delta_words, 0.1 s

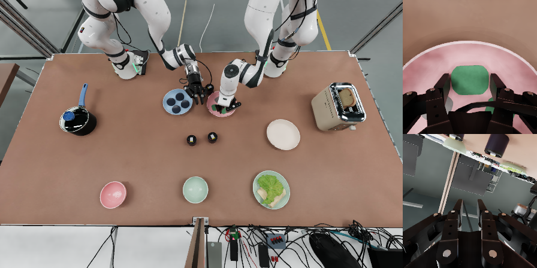R -21 779 470, 22 3 -98, 92 34 21, 27. L 138 927 497, 2 100 -4, -90 0 -43, 56. Camera 940, -1 94 33, 100 1 0

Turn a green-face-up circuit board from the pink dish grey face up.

R right 13 near 6 tipnear 6 ccw 1 tipleft 26 close 1 L open 1
